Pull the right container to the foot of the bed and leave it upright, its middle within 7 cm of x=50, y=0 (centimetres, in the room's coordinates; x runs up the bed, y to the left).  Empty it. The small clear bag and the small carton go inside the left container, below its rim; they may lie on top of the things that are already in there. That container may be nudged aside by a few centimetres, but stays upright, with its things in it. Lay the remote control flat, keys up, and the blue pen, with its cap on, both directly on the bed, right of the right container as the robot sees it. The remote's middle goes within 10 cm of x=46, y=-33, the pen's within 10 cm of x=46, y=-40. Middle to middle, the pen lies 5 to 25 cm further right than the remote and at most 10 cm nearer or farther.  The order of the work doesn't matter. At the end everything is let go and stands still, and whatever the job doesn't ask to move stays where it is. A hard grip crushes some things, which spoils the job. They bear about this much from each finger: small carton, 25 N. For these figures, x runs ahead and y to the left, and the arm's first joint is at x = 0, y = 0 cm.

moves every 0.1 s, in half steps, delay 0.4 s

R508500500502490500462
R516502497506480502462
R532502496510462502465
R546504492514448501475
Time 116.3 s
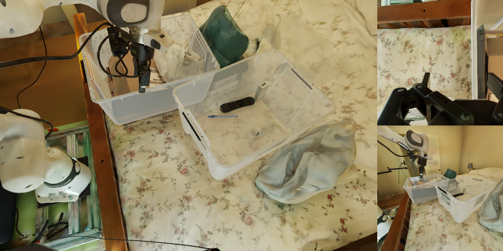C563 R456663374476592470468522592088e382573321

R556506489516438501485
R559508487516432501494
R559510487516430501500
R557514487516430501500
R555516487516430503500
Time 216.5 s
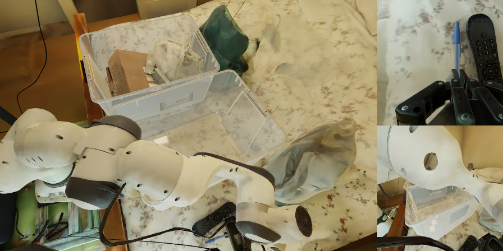C563 R534729257460591494469493595008e453625293

R495532484
R497520486
R497510486
R499504488
R499504488
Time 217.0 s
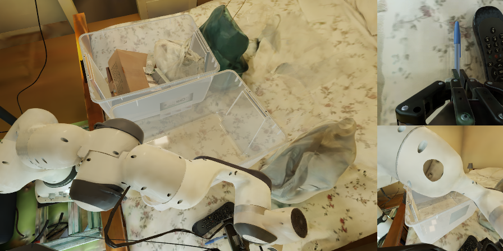C563 R534735256460592493468493595008e454627293

R497504488
R498504490
R498504494
R498504500
R498502504
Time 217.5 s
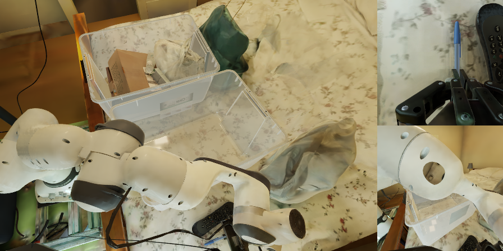C563 R534737255461592493468493595008e455628292

R498502506
R498500504
hold
hold
hold
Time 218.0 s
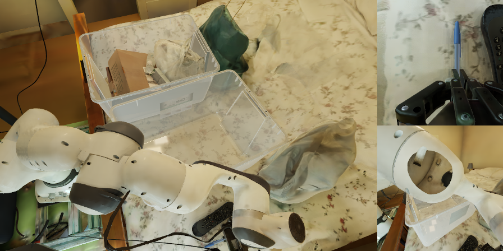C563 R534737254461592494468493595008e454628291

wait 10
R498498500500500500533
R498498500500500500533
R498498500500500500531
R502496500500500498522
R504496500500500498513
R504496500
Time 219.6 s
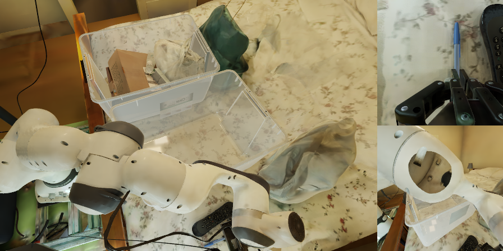C563 R534737254461592494468493594009e454628291

R502496500
hold
hold
hold
hold
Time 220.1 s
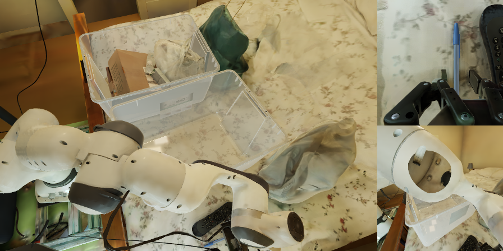C563 R534738254461592494468493594041e454628291

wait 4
R508482502
R516464503
R522438507
R529418513
R527396525
R528382535
R524372543
R522368549
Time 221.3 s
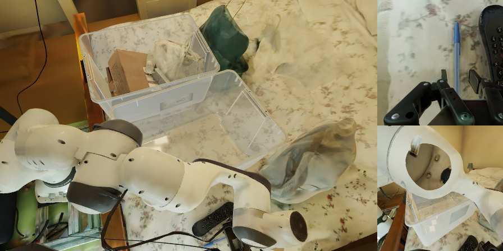C563 R536733254463593493468494594041e454626291

R518374549
R516382547
R512406541
R510428534
R505460524502504504500
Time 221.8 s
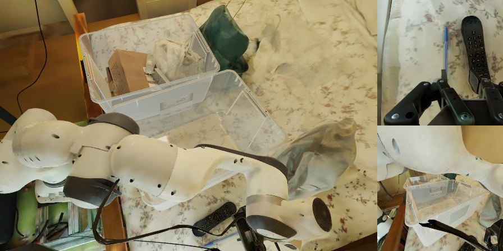C563 R541711259464593493467494594041e453622294

R503482518502504504500
R501498514502504504500
R501504512502504506500
R501506512502504506500
R501506512502504504500
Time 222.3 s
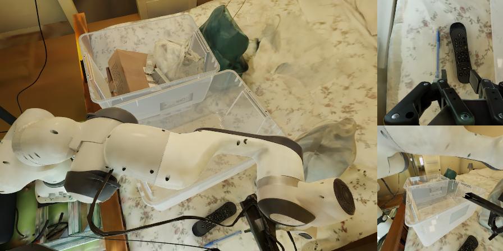C563 R543695264464593492466495594041e453621296

R507506512
R510498508
R510488506
R510484502
R506486500
